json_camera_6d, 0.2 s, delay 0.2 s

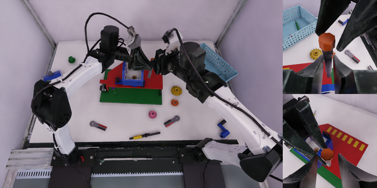R 58 -137 649, -57 -55 61, 82 -46 35, 35. L 36 -124 692, 98 21 0, -18 85 -50, 14. Camera 837, 1 -47 -88
{"right": {"position": [0.058, -0.137, 0.649], "rotation": [-0.084, -0.697, -0.712, 0.819, -0.456, 0.349], "gripper": 0.035}, "left": {"position": [0.036, -0.124, 0.692], "rotation": [0.108, -0.490, -0.865, -0.178, 0.846, -0.502], "gripper": 0.014}}

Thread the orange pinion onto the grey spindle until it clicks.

{"right": {"position": [0.057, -0.143, 0.644], "rotation": [-0.063, -0.678, -0.732, 0.822, -0.451, 0.347], "gripper": 0.036}, "left": {"position": [0.036, -0.123, 0.692], "rotation": [0.110, -0.492, -0.864, -0.178, 0.845, -0.504], "gripper": 0.000}}
